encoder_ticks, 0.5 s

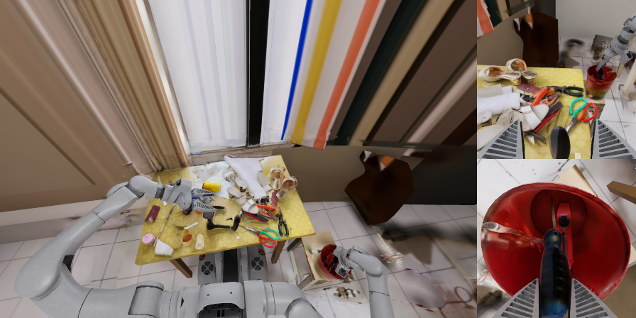R joints -146 -45 67 -112 -62 65 52, 219 -642 -57, 28 -24 -93, 64 77 0, 34. L joints -86 71 157 -122 -86 26 -52, 401 58 339, 10 -80 -59, -99 -14 2, 80. Camera -77 -61 1121, 69 -3 -72, -6 -100 -3
392,1535,2805,777,1339,2784,2639,34,1064,2859,3835,663,1074,2345,1454,80

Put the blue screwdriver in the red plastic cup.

364,1527,2766,784,1278,2728,2570,20,1064,2859,3835,663,1074,2345,1454,82
